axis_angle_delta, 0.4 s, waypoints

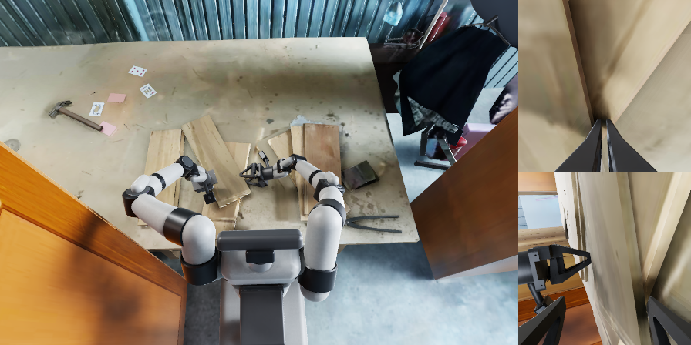R 440 56 47, 1 94 -34, -1 -34 -94, 69. L 408 219 23, 2 -6 -100, -31 95 -6, 4. Camera -184 -4 1292, 46 0 -89, -3 -100 -2

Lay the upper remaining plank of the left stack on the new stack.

right position: -0.1 -0.1 0.0; rotation: 0.76 -0.54 0.35 0.8; gripper: 6.1
left position: 1.0 -2.5 0.8; rotation: -0.91 -0.40 -0.12 1.6; gripper: 0.5
